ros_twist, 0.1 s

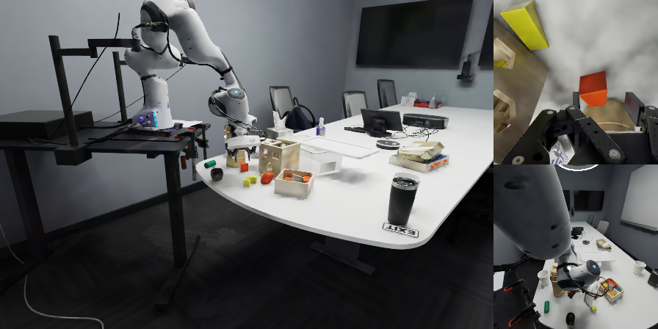R 443 -145 71, 1 41 -91, -98 -19 -10, 57. Camera 612 -1441 490, -11 94 -32, 99 11 0

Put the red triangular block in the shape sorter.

twist: {linear: {x: 0.000, y: 0.000, z: 0.000}, angular: {x: 0.00, y: 0.00, z: 0.00}}
gripper: {position: 0.057}
